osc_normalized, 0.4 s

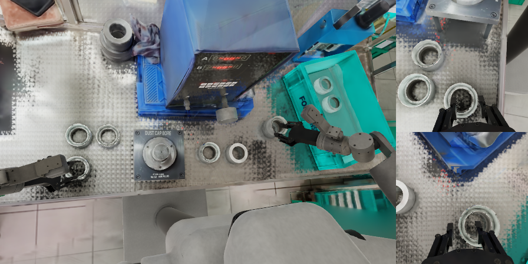R 327 -316 85, 40 46 -80, 77 -64 2, 34. L 234 354 87, 13 -64 -76, -97 -22 1, 34. Camera 172 203 866, 19 -27 -94, -9 -96 25

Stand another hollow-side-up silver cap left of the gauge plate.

[0.000, 0.006, -0.140, 0.001, 0.000, 0.002, 0.17, 0.393, 0.412, 0.306, -0.034, -0.011, 0.409, 0.06]
